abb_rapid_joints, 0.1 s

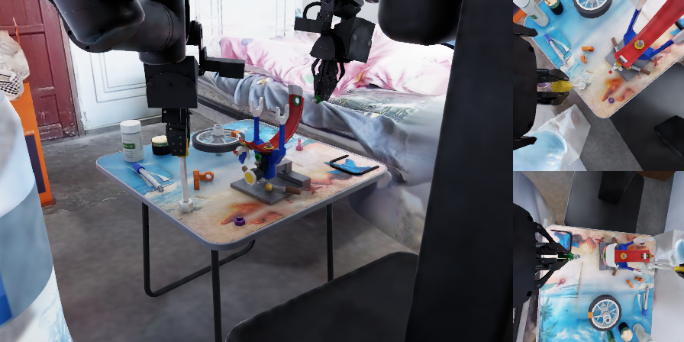R joints -67 -60 94 -125 -24 53 44, 355 -179 186, -1 24 -97, 100 5 0, 7. L joints -43 55 -73 -110 -30 13 -79, 383 210 144, 0 0 -100, -74 67 0, 24. Camera -349 657 461, 69 -61 -40, -66 -75 0
T_ROB_R: MoveAbsJ [-67.0,-60.0,93.5,-124.8,-24.5,53.0,43.8], vmax, fine, tool0;
T_ROB_R: g_MoveTo 6.7;
T_ROB_L: MoveAbsJ [-42.8,55.1,-73.0,-110.4,-29.5,12.8,-79.2], vmax, fine, tool0;
T_ROB_L: g_MoveTo 23.8;

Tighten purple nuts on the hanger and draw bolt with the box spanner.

T_ROB_R: MoveAbsJ [-66.5,-61.4,94.6,-123.7,-23.4,50.5,44.2], vmax, fine, tool0;
T_ROB_R: g_MoveTo 0.0;
T_ROB_L: g_MoveTo 0.0;
